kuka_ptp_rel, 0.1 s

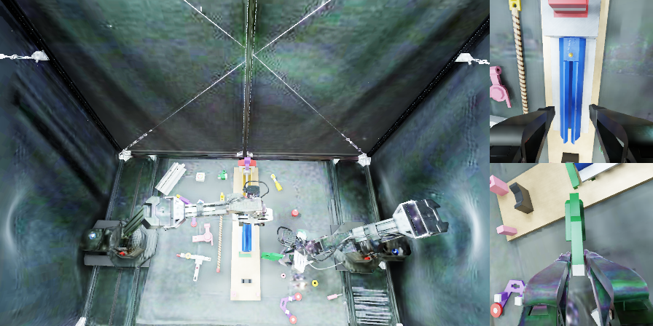R joints 9 -17 62 -11 2 41, -54 -156 93, -12 63 -77, 91 -23 -33, 11. L joints 8 33 -30 1 90 -85, 68 -17 125, 1 9 -100, 4 -100 -9, 40. Camera -208 17 1216, 45 -1 -89, 2 -100 2

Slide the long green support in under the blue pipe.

R: PTP_REL {A1 -0.04, A2 1.30, A3 0.67, A4 7.80, A5 -2.40, A6 -10.22}
R: GRIP(0.0)
L: GRIP(40.1)
